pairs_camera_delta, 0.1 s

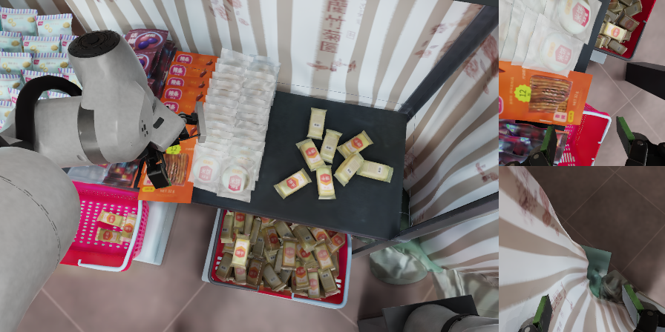R 557 -96 570, -7 -13 99, 98 -18 5, 88. L -184 6 782, 6 49 87, 26 83 -49, 77. Camera 1320, 0 -33 -94

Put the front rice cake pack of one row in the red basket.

R: grip=+1 | L: position x=+60 y=-1 z=+15 rotation rx=+1.6 ry=-6.8 rz=-0.4 grip=+2
